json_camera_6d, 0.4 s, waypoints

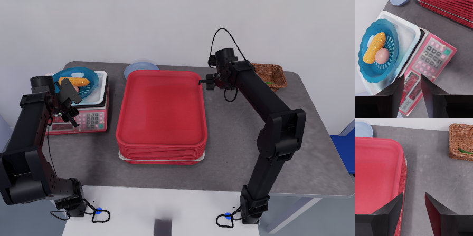R 160 -134 934, -8 2 100, 100 -3 8, 37. L -404 -41 877, -1 -2 100, 57 82 2, 27. Camera 840, 4 -65 -76
{"right": {"position": [0.160, -0.134, 0.934], "rotation": [-0.031, -0.999, 0.022, 0.997, -0.029, 0.077], "gripper": 0.037}, "left": {"position": [-0.404, -0.041, 0.877], "rotation": [0.824, -0.566, -0.003, 0.566, 0.824, 0.018], "gripper": 0.027}}

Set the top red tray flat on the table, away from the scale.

{"right": {"position": [0.125, -0.187, 0.997], "rotation": [0.004, -1.000, 0.017, 0.999, 0.005, 0.049], "gripper": 0.037}, "left": {"position": [-0.300, -0.011, 0.842], "rotation": [0.328, -0.941, -0.084, 0.945, 0.325, 0.046], "gripper": 0.032}}
